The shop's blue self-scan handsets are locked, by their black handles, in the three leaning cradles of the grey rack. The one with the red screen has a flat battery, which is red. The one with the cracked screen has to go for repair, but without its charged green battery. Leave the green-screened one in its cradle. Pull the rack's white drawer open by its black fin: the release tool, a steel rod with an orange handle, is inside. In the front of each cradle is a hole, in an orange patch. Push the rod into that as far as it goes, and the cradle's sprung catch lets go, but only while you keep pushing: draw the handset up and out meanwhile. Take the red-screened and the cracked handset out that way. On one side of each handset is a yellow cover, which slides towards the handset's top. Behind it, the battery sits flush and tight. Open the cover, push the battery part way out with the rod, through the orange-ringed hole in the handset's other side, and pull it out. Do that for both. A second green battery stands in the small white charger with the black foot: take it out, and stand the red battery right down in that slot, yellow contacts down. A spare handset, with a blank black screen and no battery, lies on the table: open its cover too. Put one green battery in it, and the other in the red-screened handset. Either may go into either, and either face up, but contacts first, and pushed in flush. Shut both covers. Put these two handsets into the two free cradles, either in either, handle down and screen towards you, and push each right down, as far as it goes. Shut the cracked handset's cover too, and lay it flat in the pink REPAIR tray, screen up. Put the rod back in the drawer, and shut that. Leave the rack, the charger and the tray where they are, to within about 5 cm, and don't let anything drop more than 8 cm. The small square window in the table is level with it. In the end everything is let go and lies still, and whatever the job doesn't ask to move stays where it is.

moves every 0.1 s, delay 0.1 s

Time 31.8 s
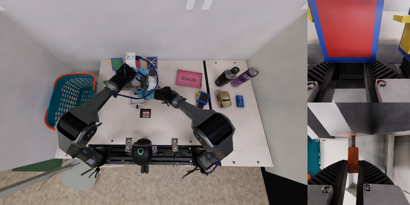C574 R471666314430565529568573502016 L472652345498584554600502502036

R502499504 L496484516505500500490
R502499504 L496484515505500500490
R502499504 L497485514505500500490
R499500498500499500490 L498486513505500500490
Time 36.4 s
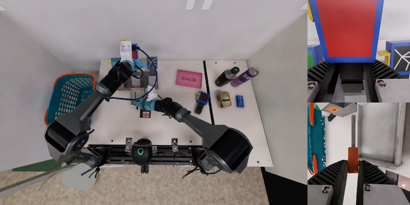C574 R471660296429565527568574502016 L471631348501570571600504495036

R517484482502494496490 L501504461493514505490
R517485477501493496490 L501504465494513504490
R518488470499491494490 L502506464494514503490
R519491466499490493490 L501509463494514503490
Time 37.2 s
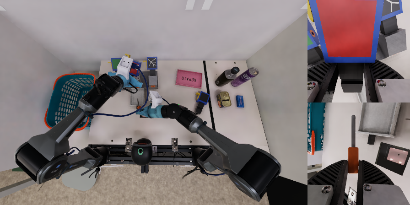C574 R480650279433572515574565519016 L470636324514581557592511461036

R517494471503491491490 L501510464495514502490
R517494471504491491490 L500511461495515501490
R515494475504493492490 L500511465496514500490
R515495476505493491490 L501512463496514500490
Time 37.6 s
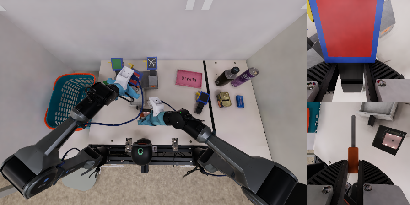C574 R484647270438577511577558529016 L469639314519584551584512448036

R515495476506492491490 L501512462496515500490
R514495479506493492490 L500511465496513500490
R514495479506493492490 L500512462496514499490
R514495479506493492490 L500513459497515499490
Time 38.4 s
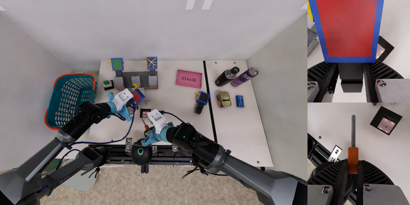C574 R491643255449585511577540549016 L468646290533587536561509422036

L501509474498509498490
L502507480498506498490
R500501500 L501504487498503498490
R501500500501500499490 L501502492498500498490
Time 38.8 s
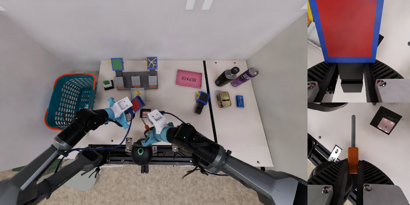C574 R492643255449586511578540549016 L468648283538587532553509415036

R498499504 L502502495498499498490
R496499507 L501502495497499498490
R494498509 L501503495497499498490
R495499507 L501503495497499499490
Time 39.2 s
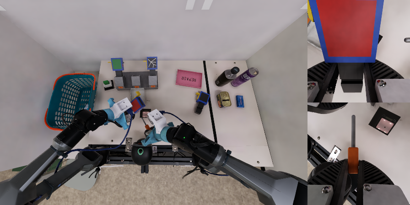C574 R492643256450586511578539549016 L468648283539586532552508415036

R495499508 L501503496
R495499509 L501502497
R494499510 L500501497
R494499509 L500501498
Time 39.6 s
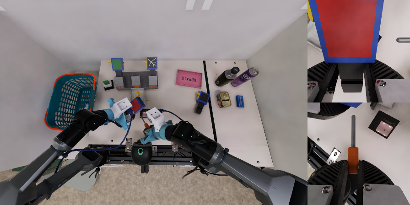C574 R491643258450586512578538550016 L468648283539587532553507415036

R495499506
R496499503
R497500502
R497500502
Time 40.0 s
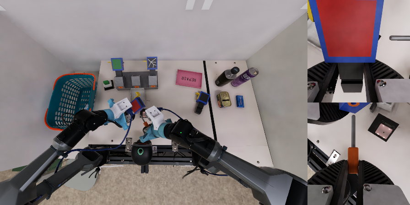C574 R490643259450586512578538550016 L468648282539587531553506416036

R497500502
R497500502
R498499501
hold
hold
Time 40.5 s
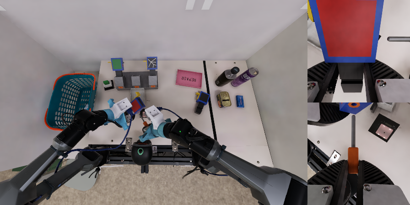C574 R489643260450586512578538550016 L468648282539587531553506416036

hold
hold
L501500497
L502501494500502500490
L503501492
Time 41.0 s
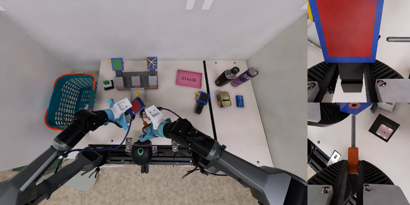C574 R489643260450586512578539549016 L468648282539587530553506416036

L502501493500503500490
L500501495
L499500497
L499500498
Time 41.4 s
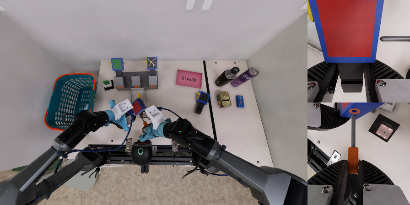C574 R489643260450586512578539549016 L469649280540587529552505415036

L498500498
L498499498
L499500499
hold
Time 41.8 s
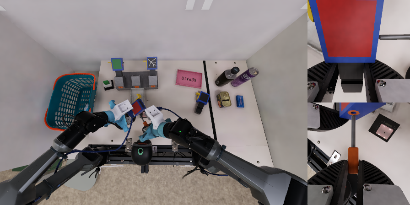C574 R489643260450586512578539549016 L469649280540587529551505414036

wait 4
L501499500
L502499499
L503499498500501500490
L503500498
L504500497500502501490
L505500496500503501490
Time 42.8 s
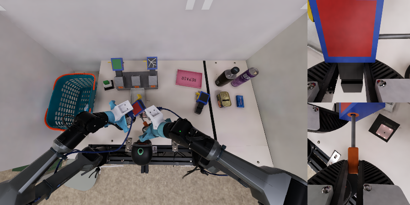C574 R489643260450586512578539549016 L469649279540587529550505414036

L504500497
L502500499
hold
hold
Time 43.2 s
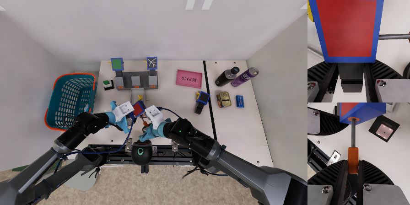C574 R489643260450586512578539549016 L470649278541587528549505413036

R497500503499502501490
R495500506500503503490
R493500508500504504490
R491499509500504504490
R493500508500503503490
R494500509
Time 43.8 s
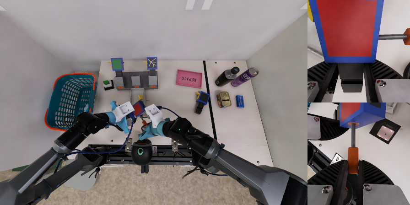C574 R488643261449585512578541547016 L470649278540587528548506413036

R494499510
R494499510
R494500510501500500490
R494500510
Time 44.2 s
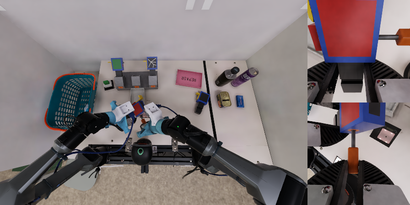C574 R487643263448584512579542546016 L470649278540587528548506413036

R495500508
R497500504
R499500502
hold
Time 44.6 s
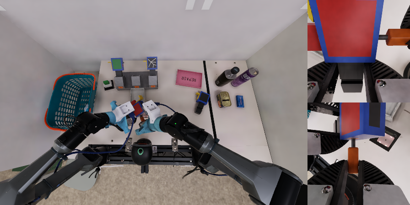C574 R485643266448584513579541546016 L470649278540587528548506412036

hold
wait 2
R502501495
R504501490
R507501484
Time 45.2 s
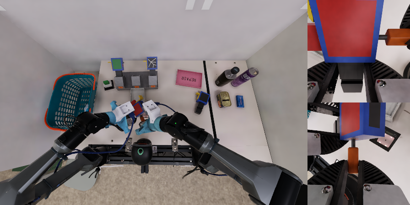C574 R486643265448584513579541546016 L470649278540587528548506413036

R511501479
R513502477
R514502476
R514502477
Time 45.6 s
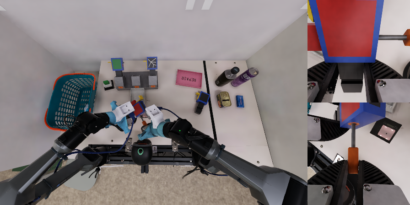C574 R488643260448584513579542545016 L470649278540588527548506412036

R514502477
R523501492503500499490 L503501499500497500490
R533499506505500498490 L507503497500495500490
R540499515507499496490 L508505496499493500490
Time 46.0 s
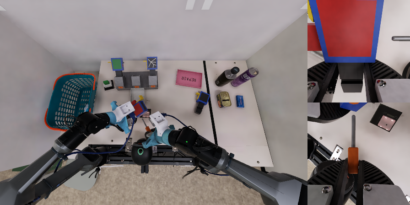C574 R495643255448584514579541546016 L472649277540587528550505414036

R530501511505499496490 L504505498500495501490
R531501510505499496490 L503507497499495502490
R536501512506500496490 L504508496499495502490
R541501515506500495490 L505509495499493502490
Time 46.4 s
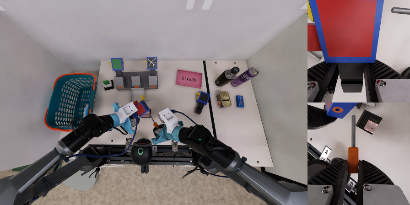C574 R504642259451585519580536548016 L474649277539587530555504416036

R543501515506501495490 L506509496499493502490
R542501514505501495490 L506509496499493503490
R542500513505502495490 L505509496499493503490
R541500513503503495490 L505508496499493503490
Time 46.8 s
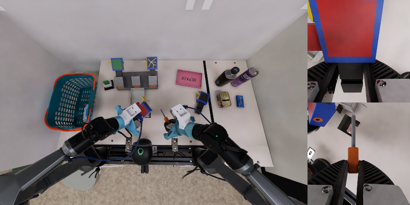C574 R520641266456586527583527548016 L477652274535589531562503422036

R541500513502504495490 L506506497500493502490
R541500513502504495490 L507505498500493502490
R540499513502504495490 L510506497499491503490
R540499514501504495490 L514507495497489504490
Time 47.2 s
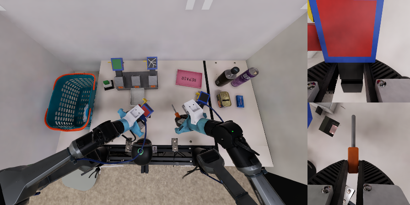C574 R532641271462587531587522544016 L480654273531590532568503426036

R536498514501504495490 L513508494497488505490
R522498508500502497490 L514510492495485506490
R509499502 L515511491493483507490
R502501498 L516512490491482508490
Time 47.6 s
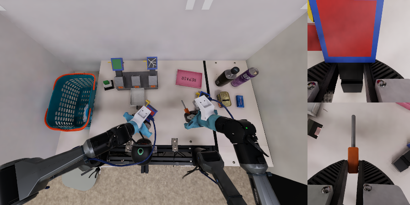C574 R543640275468588535590517540016 L486656270523592531578502437036

R500501498 L515512490490483508490
L514512489489483508490
R499501498 L513512488487483508490
L512511488486484508490
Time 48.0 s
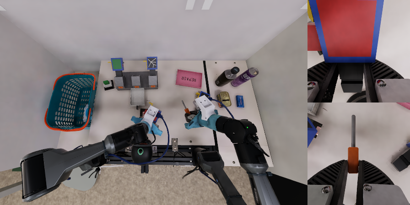C574 R543640275468588534590517541016 L494660266512597523588500453036

L510511488485484508490
L509511488485485508490
L509511488484485508490
L502513492487490507490
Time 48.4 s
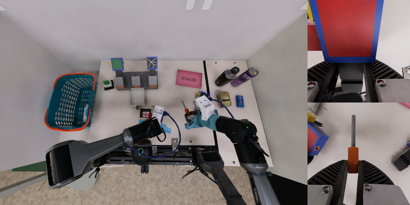C574 R543640275468588534590517541016 L502664262503600507596499471036

L495515496490495506490
L491516498492498505490
L490516499492500505490
L491516499492501505490
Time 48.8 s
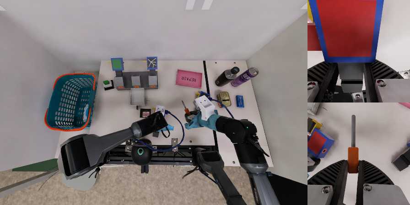C574 R543640275468588534590517540016 L503669261500600496597499476036

L491516499492501505490
L491510499495501504490
L491505499497501503490
L491502499499501503520
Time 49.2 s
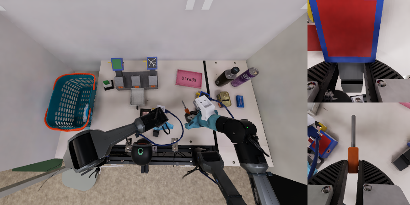C574 R543640275468588534590517540016 L503673261499600491597499476036

L491502499499500504520
L490502499499500504518
L490503498499500504500
L491503499499501504500
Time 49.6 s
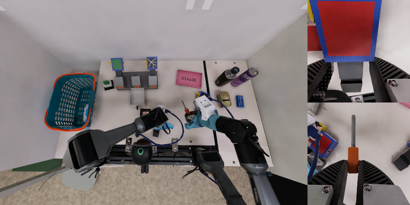C574 R543640275468588534590517540016 L504672261499600491597498476055

L491503499499501504500
L492503499499500503500
L495488500506500500500
L497473500513500498500
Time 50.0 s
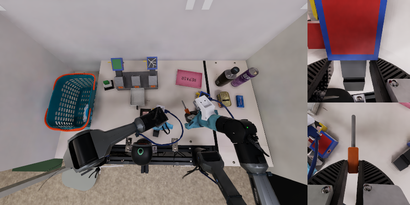C574 R543640275468588534590517540016 L501672261497600491597501476055

L499473500512500497500
R502500501 L502472511510499493524
R503500501 L500474523507498490524
R503500501 L499473530507498487514
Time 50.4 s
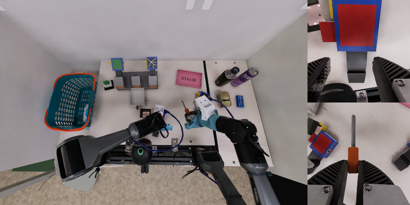C574 R543640275468588534590518540016 L501665262500600501597500476071

R495504506499501504490 L500475538507497487500
R486507510498502508490 L501478541507497487500
R479510514497503512490 L502481542507496488500
R485508511498503509490 L504484530506498490500
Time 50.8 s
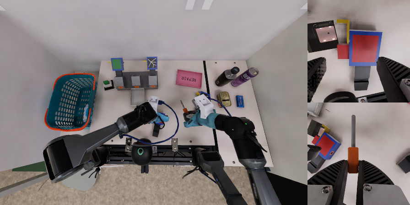C574 R540642276463587531589524538016 L499659274511599508598491480079

R484508511498503510490 L505482530506498490500
R482508512498503511490 L506479534507498489500
R478510514497504513490 L506476541509497488500
R485507511499503509490 L506480532508498490500
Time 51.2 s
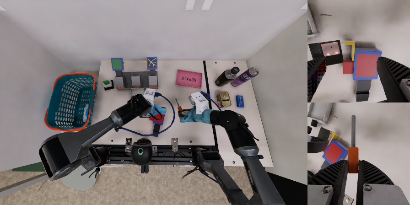C574 R533646280451583528586539533016 L498655286519597514597484483079

R483508512498503509490 L506479533508499490500
R478510513498503510490 L505478536509498490500
R474513515496505512490 L506476542510498489500
R481509511498503509490 L506480532508498491500
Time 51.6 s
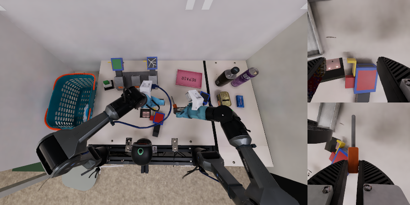C574 R527648283444579527583549528016 L497652295525595520596478484079

R480509512498504508490 L506481533508499492500
R475511514497504509490 L505481537509499493500
R470515517495505511490 L505479542511500492500
R479511512497504508490 L504483533509500493500
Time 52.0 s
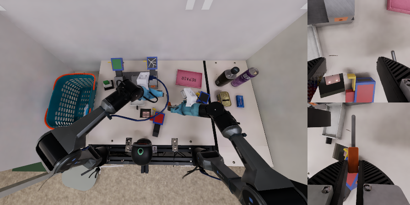C574 R520652288437573527578559521016 L497647306530591528595474484079

R477511513498505507490 L504483533509500493500
R473512515498506507490 L504482537510499493500
R467515518497507508490 L505479543512499493500
R477510514498505505490 L504482533510499494500
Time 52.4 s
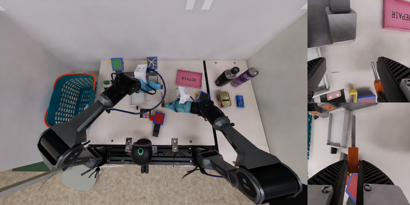C574 R510658293432568528572568511016 L497643319535586537594470482079

R476509515499505504490 L504481534510500495500
R471509518499505504490 L504480537511500495500
R469511520499506505490 L503478541512500494500
R476508516500505504490 L503481533511500495500
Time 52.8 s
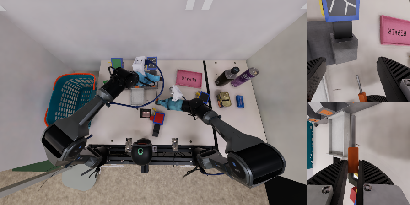C574 R502662297431566530570571504016 L497640328537582543593469480079

R488502510501503502490 L503484529509500496500
R495498506 L504486526508500496500
R498497503 L504487525508500496500
R499497503 L504487522507500496500
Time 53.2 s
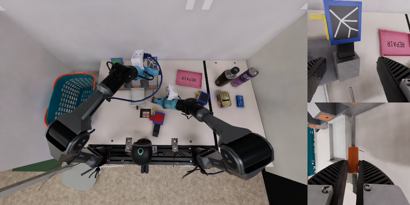C574 R498664300431565532568573500016 L496638337539578550592468477079

R499497502 L504488519507500497500
R499497502 L504488517506500497500
R499497502 L504488515505500497500
R500498501 L504488515505500497500
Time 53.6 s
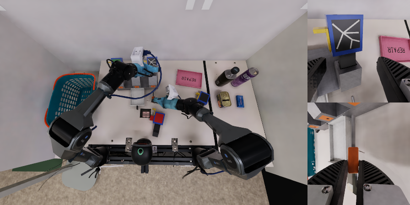C574 R498664300431565532568573500016 L496638341539576552592469476079

L504489514505500497500
L504489513505500497500
L504490510505500497500
L504489508504500497500
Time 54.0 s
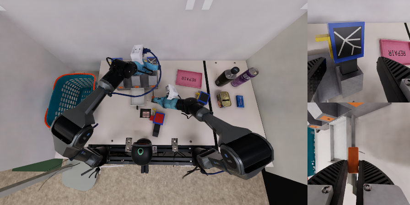C574 R498664301431564532568573501016 L496637344540575554592469475079

L504490506504500497500
L504490505503500497500
L504491505503500497500
L504491505503499497500
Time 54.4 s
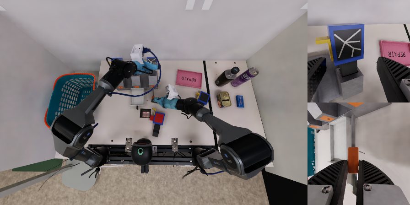C574 R498664301431564532568573501016 L496637344540574554591468475079

L503492504503499497500
L503494503
L502496501
L501498500
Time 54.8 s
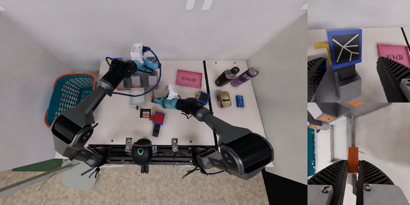C574 R498664301431564532568573501016 L497635346541572556591467475079

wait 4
R501503508 L500504504
R502507515500498499490 L500509509
R501506514 L500514512
R501505509 L500519514
R501504505 L500516510
